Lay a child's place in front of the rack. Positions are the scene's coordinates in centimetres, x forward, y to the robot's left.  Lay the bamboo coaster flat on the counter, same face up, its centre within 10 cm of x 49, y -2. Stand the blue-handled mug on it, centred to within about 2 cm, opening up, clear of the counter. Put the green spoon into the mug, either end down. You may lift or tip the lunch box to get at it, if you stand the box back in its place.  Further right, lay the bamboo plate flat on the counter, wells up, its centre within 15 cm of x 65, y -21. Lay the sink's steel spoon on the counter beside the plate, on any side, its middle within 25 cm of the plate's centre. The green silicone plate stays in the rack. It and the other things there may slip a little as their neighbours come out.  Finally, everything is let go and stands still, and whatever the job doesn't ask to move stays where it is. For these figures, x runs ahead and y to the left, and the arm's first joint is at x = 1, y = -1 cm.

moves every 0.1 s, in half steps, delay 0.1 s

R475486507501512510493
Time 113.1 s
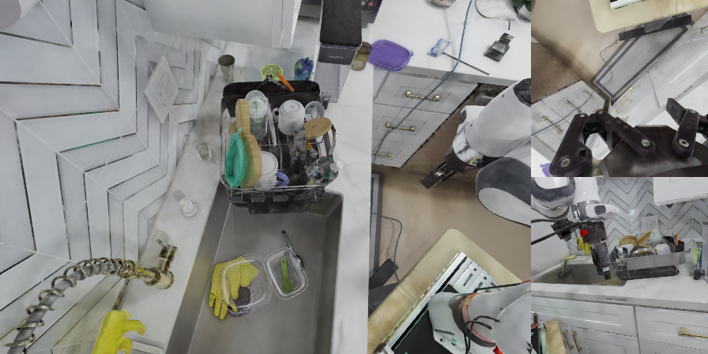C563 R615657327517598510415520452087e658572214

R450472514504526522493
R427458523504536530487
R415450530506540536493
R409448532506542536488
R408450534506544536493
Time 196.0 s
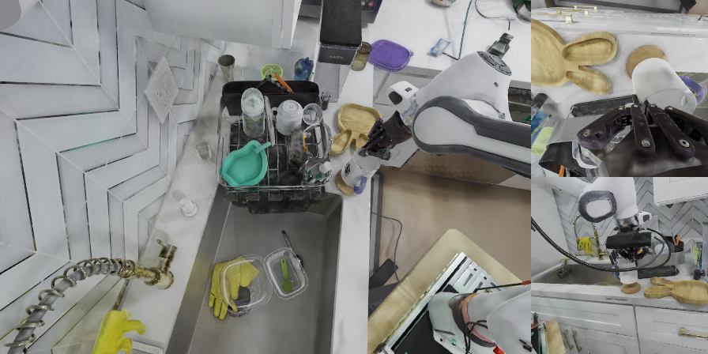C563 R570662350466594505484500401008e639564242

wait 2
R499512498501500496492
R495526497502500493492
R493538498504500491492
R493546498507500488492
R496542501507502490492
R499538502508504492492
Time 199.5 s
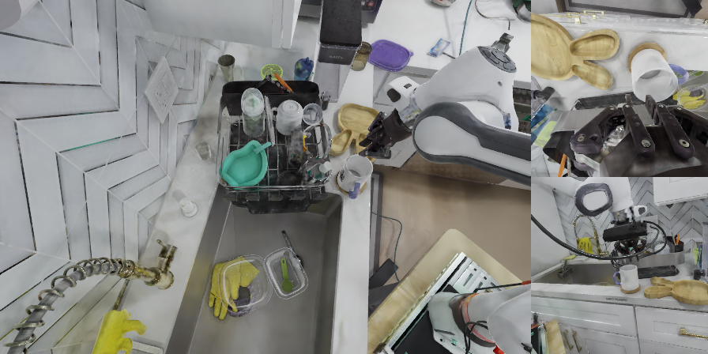C563 R568657349470595511484506401028e639564239

R504494501494498500500
R503496503494498500500
R503496503494498500500
R501494504494498500500
R500496506
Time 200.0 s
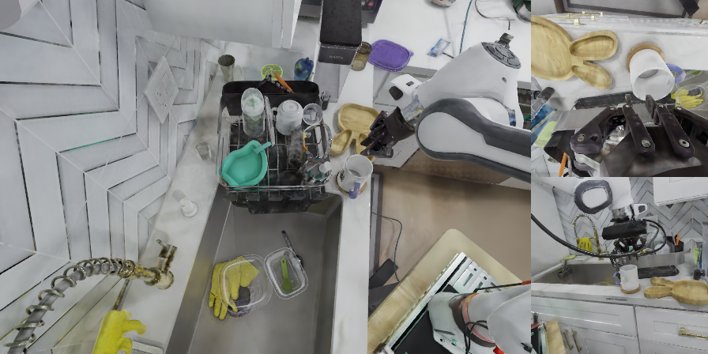C563 R569655349471595509484504401028e640564238

R498500507
R498504507
R497506505
R499504502
hold
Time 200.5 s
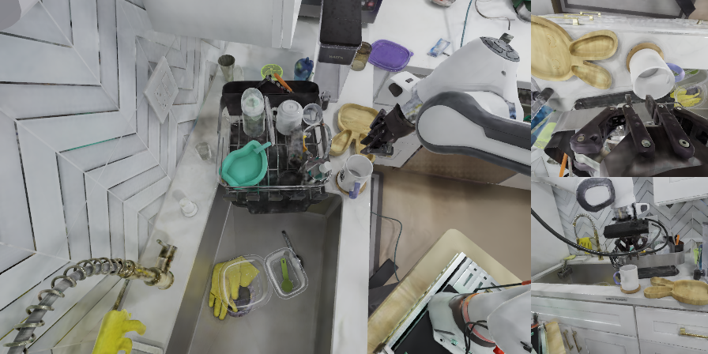C563 R569655349471595507484503401028e639564240

hold
hold
hold
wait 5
R495496468502510499500
R491496438504520499500
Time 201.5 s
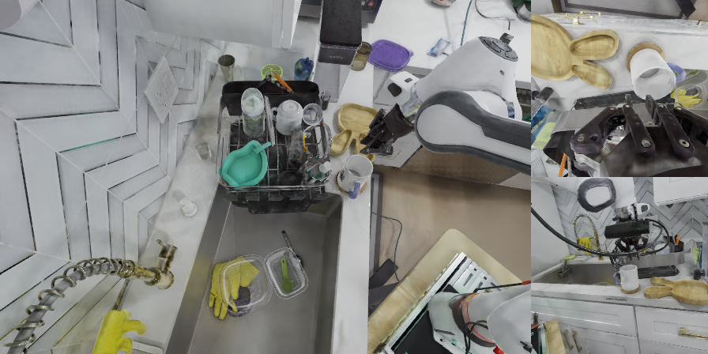C563 R568655350471595507485503401028e639564239

R487494410506530500500
R492498421508526500500
R496498418511530501500
R497500416513534501500
R493502410513536501500
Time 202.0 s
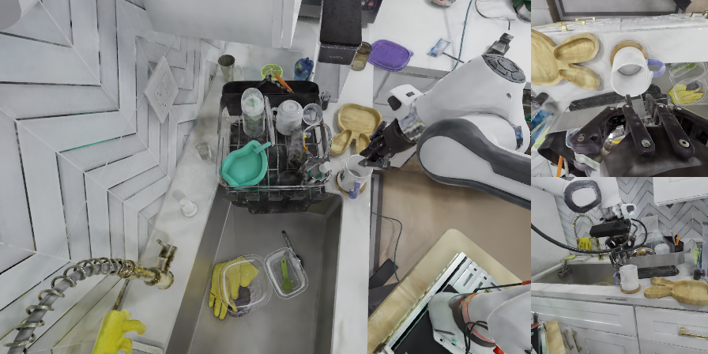C563 R565654338473596511473503404028e641566228

R487506404513538503500
R485510402514540504500
R487510416514538504500
R482520420512538507500
R474526422513540509500
